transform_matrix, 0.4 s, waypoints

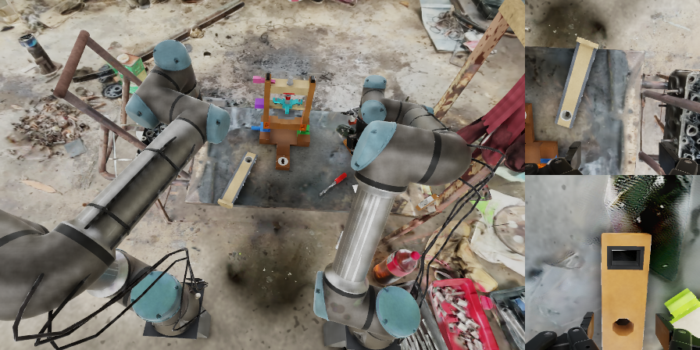R 642 -343 34, -23 -10 -97, 41 -91 0, 66. L 488 270 303, 20 0 -98, -3 100 -1, 82. Camera -135 47 1015, 54 1 -84, 6 -100 2
right matrix: 0.883 0.408 -0.233 0.642 0.395 -0.913 -0.101 -0.343 -0.254 -0.003 -0.967 0.034; gripper: 0.066
left matrix: -0.979 -0.030 0.203 0.488 -0.031 1.000 0.000 0.270 -0.203 -0.007 -0.979 0.303; gripper: 0.082

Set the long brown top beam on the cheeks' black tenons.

right matrix: 0.882 0.409 -0.236 0.640 0.396 -0.913 -0.100 -0.343 -0.256 -0.006 -0.967 0.015; gripper: 0.062
left matrix: -0.979 -0.030 0.201 0.488 -0.031 1.000 0.000 0.270 -0.201 -0.007 -0.980 0.303
